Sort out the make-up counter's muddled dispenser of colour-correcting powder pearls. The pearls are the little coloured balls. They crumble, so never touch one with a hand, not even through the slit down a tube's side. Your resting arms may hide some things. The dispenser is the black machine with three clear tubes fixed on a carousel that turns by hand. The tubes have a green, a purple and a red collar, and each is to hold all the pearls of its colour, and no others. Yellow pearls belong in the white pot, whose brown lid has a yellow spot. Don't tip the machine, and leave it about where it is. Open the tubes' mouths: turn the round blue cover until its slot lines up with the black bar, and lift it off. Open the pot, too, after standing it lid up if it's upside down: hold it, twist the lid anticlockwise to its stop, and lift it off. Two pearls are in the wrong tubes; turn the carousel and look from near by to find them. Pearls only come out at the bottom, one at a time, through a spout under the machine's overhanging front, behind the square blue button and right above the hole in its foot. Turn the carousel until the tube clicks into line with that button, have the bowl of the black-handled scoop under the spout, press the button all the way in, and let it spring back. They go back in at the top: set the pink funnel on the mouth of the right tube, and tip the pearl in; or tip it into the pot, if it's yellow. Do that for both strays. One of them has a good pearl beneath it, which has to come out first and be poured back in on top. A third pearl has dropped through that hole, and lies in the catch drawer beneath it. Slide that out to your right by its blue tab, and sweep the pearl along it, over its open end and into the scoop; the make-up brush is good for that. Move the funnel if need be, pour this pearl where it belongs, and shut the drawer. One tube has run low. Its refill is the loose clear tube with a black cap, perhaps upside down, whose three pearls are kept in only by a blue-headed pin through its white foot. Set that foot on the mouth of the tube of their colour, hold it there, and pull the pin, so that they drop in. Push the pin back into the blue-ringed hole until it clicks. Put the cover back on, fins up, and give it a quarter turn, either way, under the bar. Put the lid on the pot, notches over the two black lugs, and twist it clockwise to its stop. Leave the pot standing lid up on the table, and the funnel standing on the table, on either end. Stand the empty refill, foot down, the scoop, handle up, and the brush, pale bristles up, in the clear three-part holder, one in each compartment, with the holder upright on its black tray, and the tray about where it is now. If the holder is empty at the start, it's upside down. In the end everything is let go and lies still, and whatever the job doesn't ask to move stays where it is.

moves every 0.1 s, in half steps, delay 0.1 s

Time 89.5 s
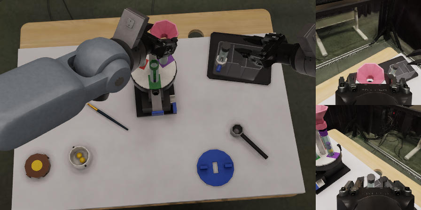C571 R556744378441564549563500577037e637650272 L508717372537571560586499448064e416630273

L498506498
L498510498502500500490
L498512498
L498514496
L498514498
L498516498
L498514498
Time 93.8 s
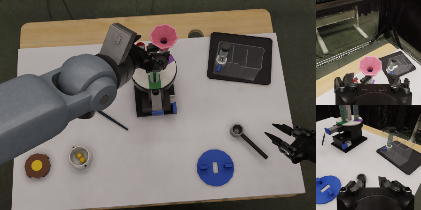C571 R576761324445561556571499571029e657653228 L503716364537571560586500448077e409629266

R512524463498502500500 L506488504
R512520469 L504488504
R510518466502502500500 L504488504
R514524463 L506488504
R508520468 L506488504
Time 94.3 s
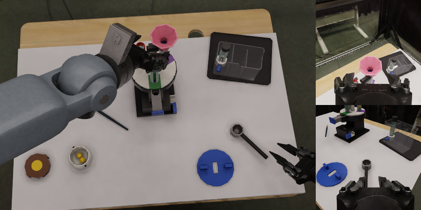C571 R580767314446561557572499569029e658653224 L503716364537571560586500448077e409629266

R507514476 L506488504
R507512482498502500500 L506488504e506488500
R505508490 L504488504e506488500
R503506490 L502494502
R505506488 L504496502
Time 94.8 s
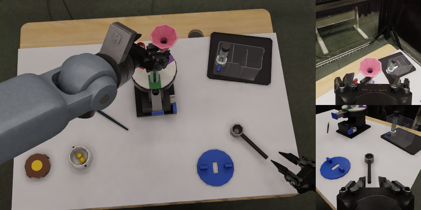C571 R581770309446561557572499569029e658653222 L503716364537571560586500448077e409627266

R505508486 L504494502
R505508488 L504494502
R505508488500502500500 L504494502
R505508490 L504494502
R500506494 L504494502
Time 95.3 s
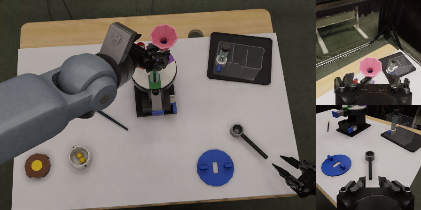C571 R582771307446561558573499568029e658653222 L503716364537571560586500448077e409627266

L504496502
L502496502
hold
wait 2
R496506504
R491510510
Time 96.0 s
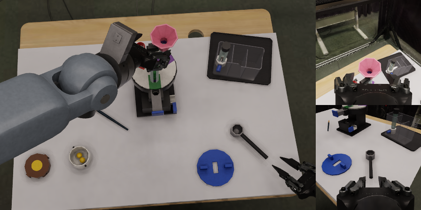C571 R582772307446561558573499568029e658653223 L503715364537571560585500448077e409627266

R485520519
R483524523
R487518515
R491516512
R491516512
